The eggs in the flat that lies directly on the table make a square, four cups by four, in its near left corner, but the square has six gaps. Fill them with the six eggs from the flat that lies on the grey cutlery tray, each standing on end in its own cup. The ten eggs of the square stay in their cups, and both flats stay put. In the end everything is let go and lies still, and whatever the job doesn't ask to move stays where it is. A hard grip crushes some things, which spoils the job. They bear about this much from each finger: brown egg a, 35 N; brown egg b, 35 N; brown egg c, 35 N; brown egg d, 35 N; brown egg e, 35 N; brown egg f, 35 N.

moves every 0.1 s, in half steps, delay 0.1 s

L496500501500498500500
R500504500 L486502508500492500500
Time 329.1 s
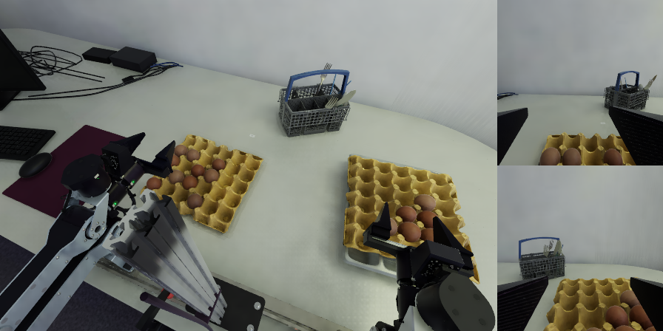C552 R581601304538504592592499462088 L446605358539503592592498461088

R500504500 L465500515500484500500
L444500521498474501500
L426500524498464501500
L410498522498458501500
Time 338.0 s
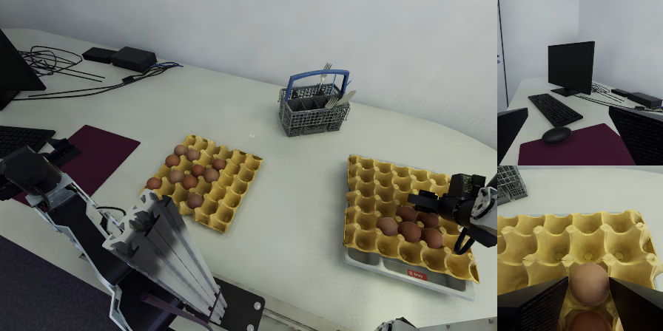C552 R616630325522577560595498468043 L369600345427502568568497573088

R500500500500500500495
R500494500500500500495
R501490502500500500505
R503482503
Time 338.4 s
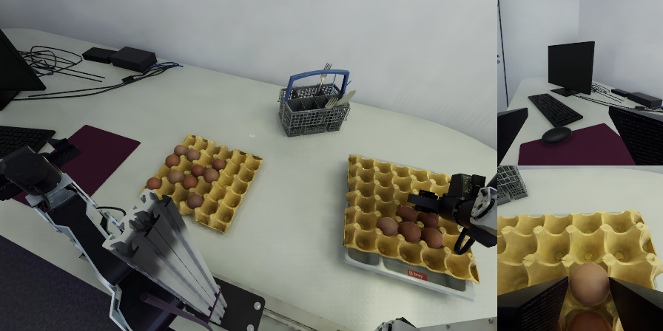C552 R616630325522577560595498468043 L369600345427502568568497573088

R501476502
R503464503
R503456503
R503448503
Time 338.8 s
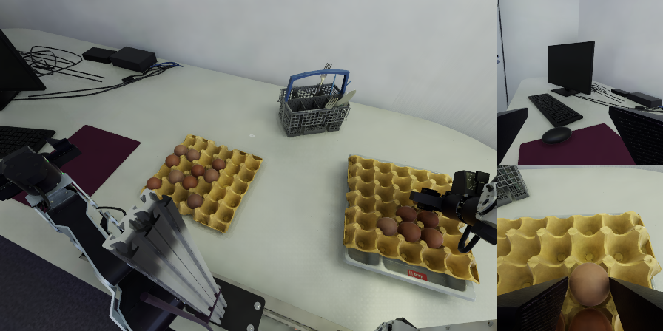C552 R616626325521578559595499468040 L369600345427502568568497573088

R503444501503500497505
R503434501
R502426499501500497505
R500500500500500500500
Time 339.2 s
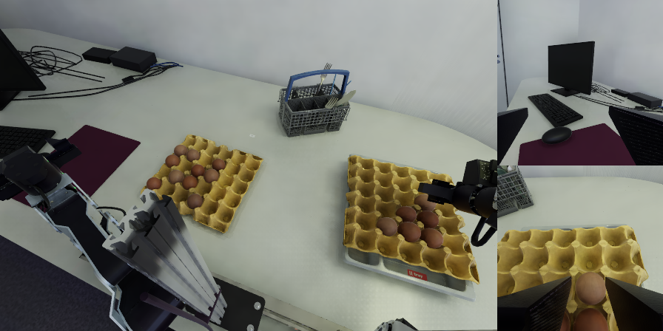C552 R616616325521578559595499468035 L369600345427502568568497573088

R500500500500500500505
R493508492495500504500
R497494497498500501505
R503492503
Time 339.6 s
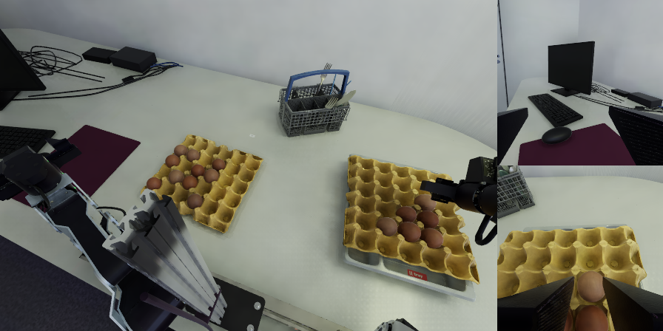C552 R616617324521579558595499468029 L369600345427502568568497573088

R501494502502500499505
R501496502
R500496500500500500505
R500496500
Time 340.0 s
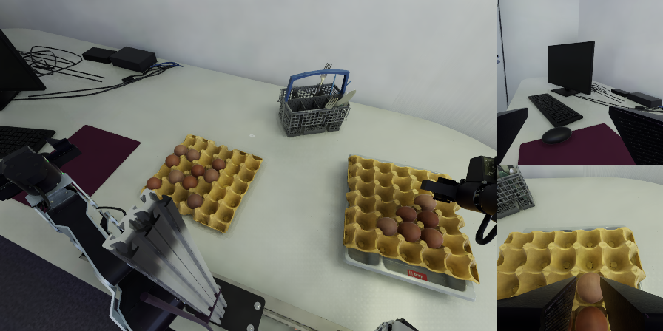C552 R616616324521579558595499467024 L369600345427502568568497573088

R501496502500500500505
hold
R500500500500500500505
hold
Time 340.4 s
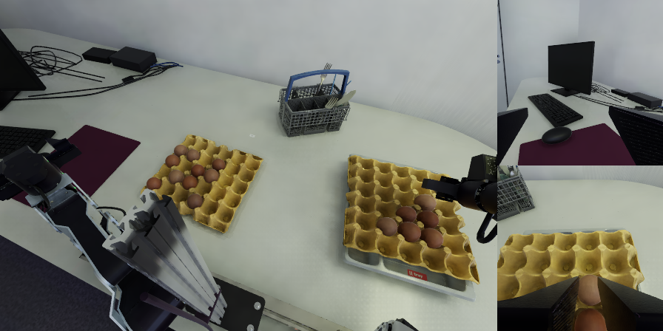C552 R616616325521578559595499467018 L369600345427502568568497573088

R499502498500500500505
hold
R500500500500500500505
hold
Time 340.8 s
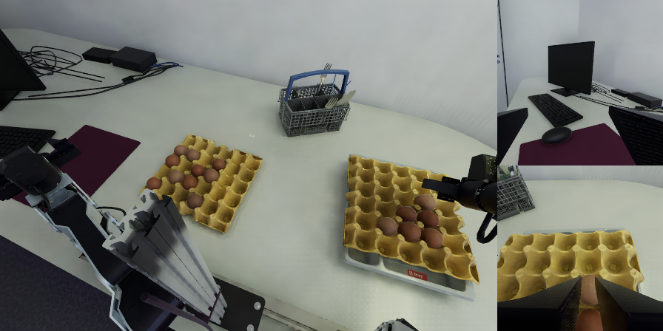C552 R616615325521578559595499467013 L369600345427502568568497573088

R500500500500500500505
hold
R500500500500500500505
hold
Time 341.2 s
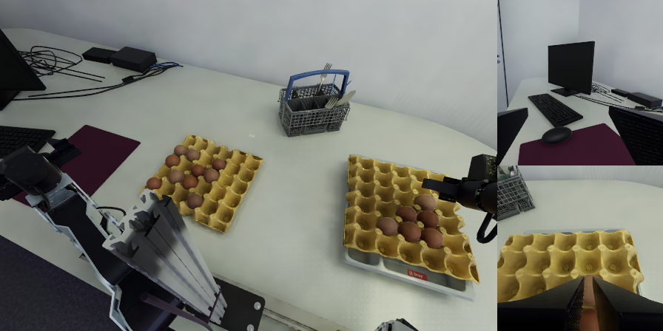C552 R616615325521578559595499467007 L369600345427502568568497573088

R500500500500500500505
hold
R500500500500500500505
hold
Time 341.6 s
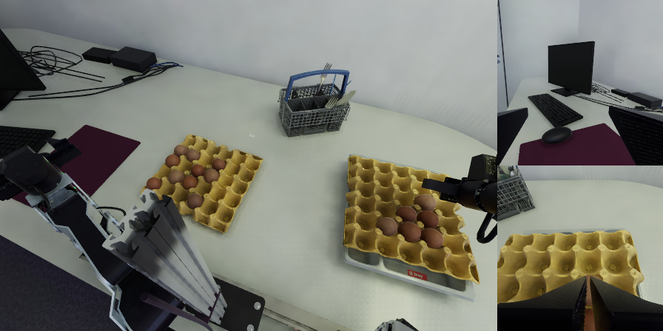C552 R616615325521578559595499467002 L369600345427502568568497573088

R500500500500500500505
hold
R500500500500500500505
R500500500500500500540
R500500500500500500540
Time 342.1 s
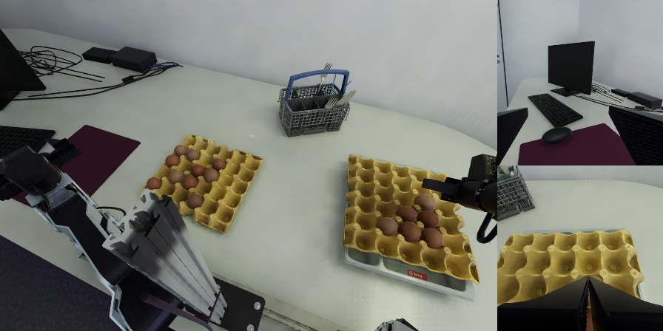C552 R616615325521578559595499467012 L369600345427502568568497573088

R500500500500500500537
R500500500500500500518
R500500500500500500506
hold
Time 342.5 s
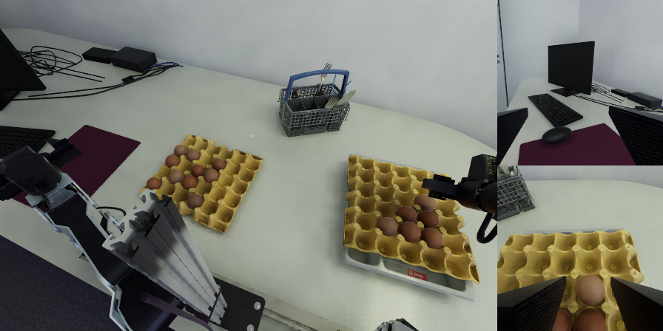C552 R616615325521578559595499467048 L369600345427502568568497573088

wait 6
R503512501504500499500
R508524503505500496500
R504542499
R501546497
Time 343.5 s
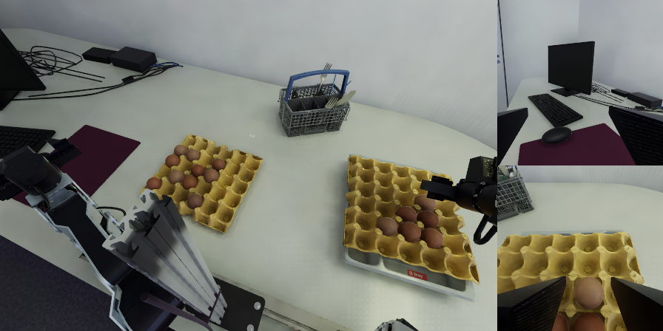C552 R617618326524575561595497467048 L369600345427502568568497573088

R499546496
R499530496
R499524498
R502522499
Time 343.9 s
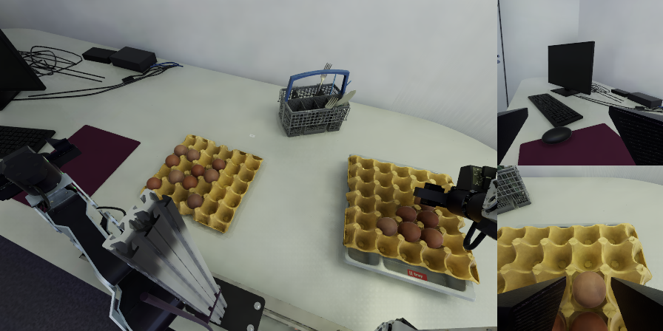C552 R617623325523576561595497467048 L369600345427502568568497573088

R502524499
R501522497
R501520497
R500522500
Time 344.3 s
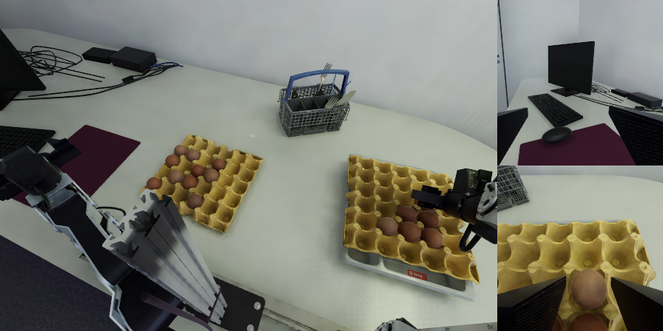C552 R617626326523576561595497467048 L369600345427502568568497573088

R499516498
R499514498
R502512499
R502510499
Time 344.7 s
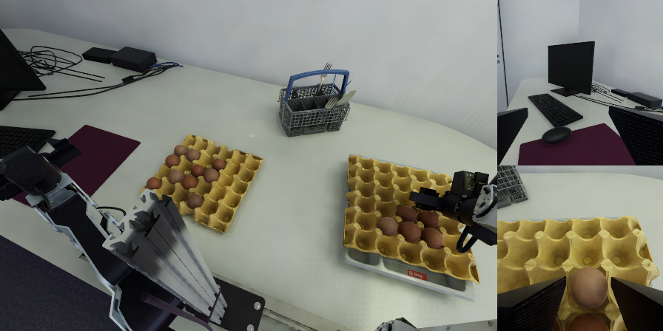C552 R617628326523576561595497467048 L369600345427502568568497573088

R499508498
R499506498
R499506498
R500504500
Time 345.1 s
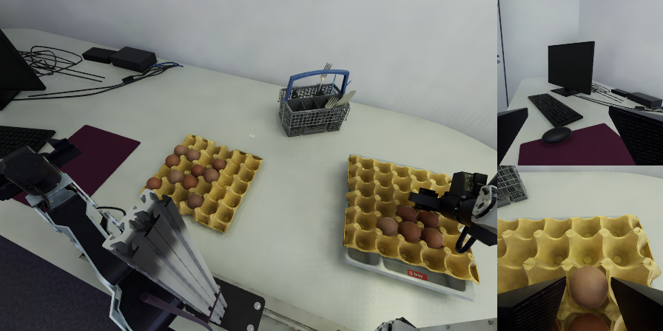C552 R617629326523576561595497467048 L369600345427502568568497573088

hold
hold
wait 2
R500506500
R499510498
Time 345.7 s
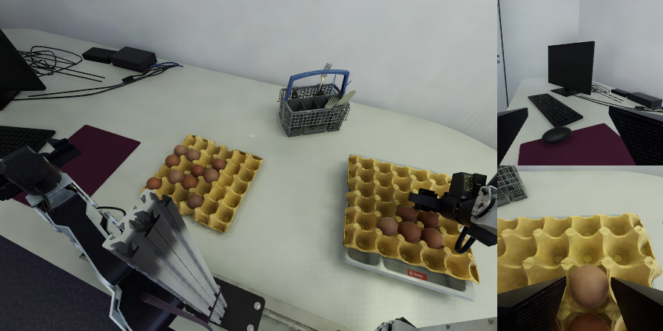C552 R617629326523576561594497467048 L369600345427502568568497573088

R499510498500502500495
R499506498500502500495
R500502500500500500490
R499500498498500501490
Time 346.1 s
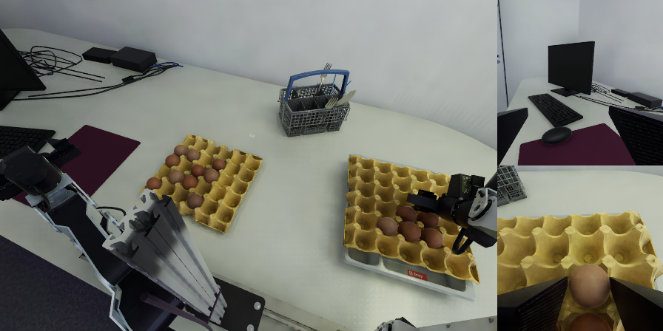C552 R617630326523576561594498467044 L369600345427502568568497573088

R499500498498500501490
R502500499500500500495
R501502497500500500495
R499502498500500500495
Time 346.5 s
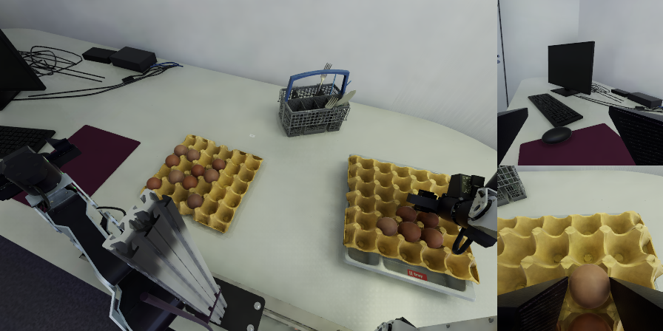C552 R617630326523576561594498467044 L369600345427502568568497573088

R500500500500500500505
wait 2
R501494502
R501490502
R501482502
R501476502
R503466503
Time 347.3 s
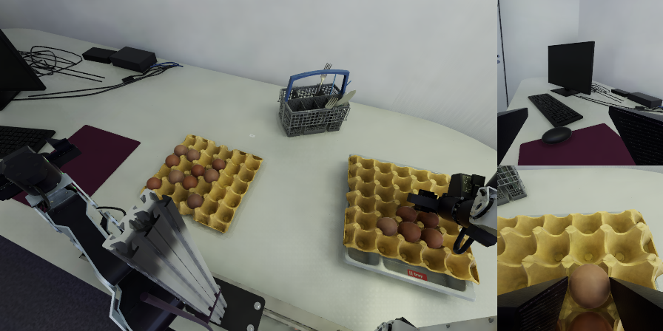C552 R616630325522577559594499467044 L369600345427502568568497573088

R503456503
R503446503
R503440503
R503426503
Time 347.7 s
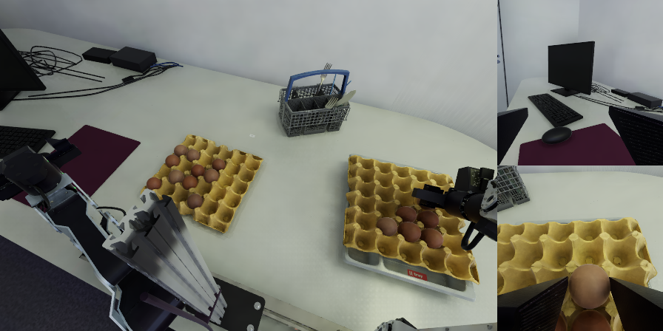C552 R616623325522578559594499467044 L369600345427502568568497573088

R503416503
R504438505
R506466504505500496500
R502488499
